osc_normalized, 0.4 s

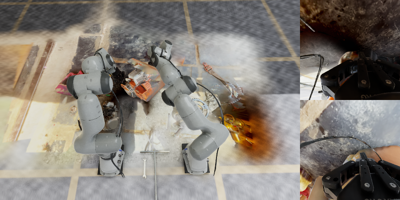R 708 3 49, -12 40 -91, -63 -74 -24, 0. L 578 239 76, -26 -42 -87, 85 -53 0, 0. Camera -193 16 1232, 46 0 -89, -2 -100 -1

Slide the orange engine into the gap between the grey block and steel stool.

[-0.012, 0.008, -0.002, -0.004, 0.003, 0.006, 1.00, -0.037, -0.004, 0.002, 0.000, 0.003, 0.018, 1.00]
